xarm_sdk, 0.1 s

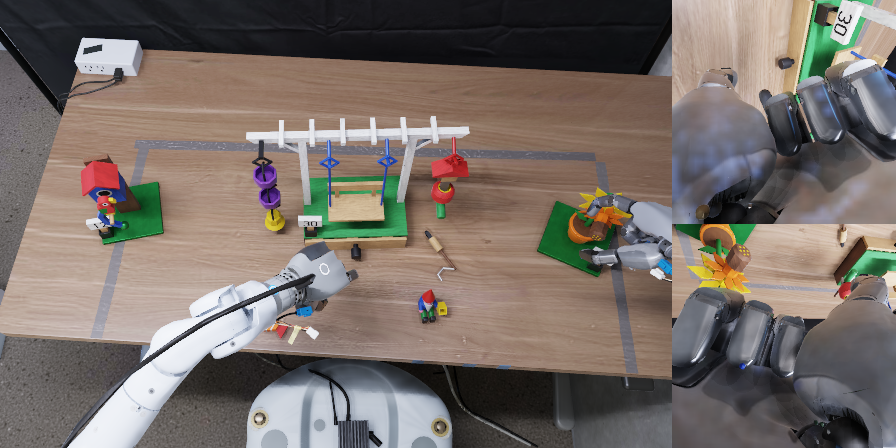R 438 -363 278, 12 52 -85, -95 30 5, 66, tips -54 -127 238, -52 -204 238, -20 -146 137, 1 -146 132, 19 -154 122. L 378 53 130, 20 4 -98, 78 -62 13, 33, tips -35 149 233, -34 189 234, -8 146 136, 12 148 130, 31 153 121. Camera 26 25 1133, 43 2 -90, 5 -100 0
right.set_servo_cartesian([438.3, -363.2, 278.3, 176.6, 32.0, -109.3])
right.set_gripper_position(595)
right.move_thumb(-53.9, -127.3, 237.9)
right.move_index(-51.7, -203.8, 237.6)
right.move_middle(-20.3, -145.7, 137.1)
right.move_ring(0.6, -146.2, 131.6)
right.move_little(19.5, -153.7, 122.0)
left.set_servo_cartesian([377.8, 53.4, 129.6, 172.4, -8.9, 52.6])
left.set_gripper_position(289)
left.move_thumb(-35.4, 148.6, 232.9)
left.move_index(-34.1, 189.4, 233.8)
left.move_middle(-7.8, 146.1, 136.2)
left.move_ring(12.4, 147.9, 130.5)
left.move_little(31.0, 153.5, 120.7)

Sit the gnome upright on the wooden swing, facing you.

right.set_servo_cartesian([438.3, -363.1, 278.4, 176.6, 31.9, -109.2])
right.set_gripper_position(610)
right.move_thumb(-53.9, -127.6, 237.9)
right.move_index(-51.4, -203.1, 237.7)
left.set_servo_cartesian([370.5, 12.2, 127.8, 172.3, -16.3, 45.1])
left.set_gripper_position(313)
left.move_thumb(-35.3, 148.9, 232.8)
left.move_index(-33.9, 188.8, 233.6)
left.move_middle(-7.9, 146.2, 136.1)
left.move_ring(12.5, 147.8, 130.6)
